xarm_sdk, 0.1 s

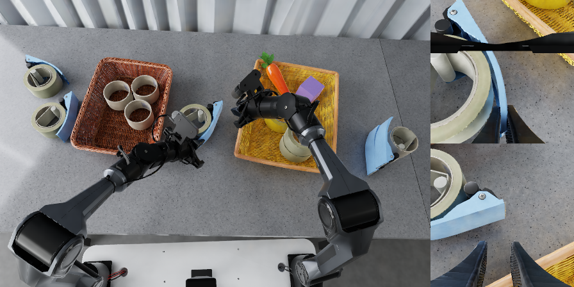R 438 -115 113, 42 49 -76, 74 -67 -2, 20. L 354 1 72, 50 -59 -63, -76 -65 1, 5. Camera -2 -1 868, 40 -5 -92, -4 -100 4
right.set_servo_cartesian([438.0, -114.8, 113.3, -178.2, -40.3, 46.4])
right.set_gripper_position(170)
left.set_servo_cartesian([353.8, 0.7, 71.6, 179.3, -50.9, -48.9])
left.set_gripper_position(44)

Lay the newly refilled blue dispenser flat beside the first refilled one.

right.set_servo_cartesian([440.5, -156.6, 121.6, -179.3, -40.3, 36.2])
right.set_gripper_position(165)
left.set_servo_cartesian([369.3, 17.7, 125.6, 181.2, -57.1, -49.6])
left.set_gripper_position(0)
